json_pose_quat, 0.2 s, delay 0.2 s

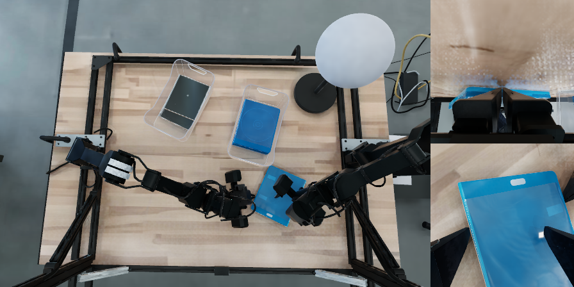R -157 -216 37, -22 39 -90, 65 75 16, 80. L -133 -103 10, 12 -81 -57, 99 15 0, 0. Camera -146 25 1012, 20 0 -98, 2 -100 0
{"right": {"position": [-0.157, -0.216, 0.037], "rotation": [0.174, -0.324, -0.918, -0.149], "gripper": 0.080}, "left": {"position": [-0.133, -0.103, 0.010], "rotation": [0.350, 0.580, 0.671, -0.300], "gripper": 0.000}}

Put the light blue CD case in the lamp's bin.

{"right": {"position": [-0.157, -0.202, 0.052], "rotation": [0.245, -0.232, -0.928, -0.159]}, "left": {"position": [-0.136, -0.104, 0.008], "rotation": [0.341, 0.588, 0.666, -0.308]}}
